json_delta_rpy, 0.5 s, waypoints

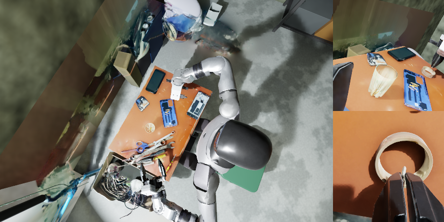R 262 -213 46, 1 0 -100, 96 27 1, 3. L 201 193 191, 65 -76 -1, -71 -62 34, 77. Camera 173 94 933, 9 -19 -98, -90 -44 0

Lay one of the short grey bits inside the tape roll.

{"right": {"position": {"x": -3.1, "y": -2.9, "z": -3.4}, "rotation": {"roll": -0.5, "pitch": 0.5, "yaw": 0.0}, "grip": 0.00}, "left": {"position": {"x": 0.2, "y": 0.1, "z": -0.1}, "grip": 0.96}}
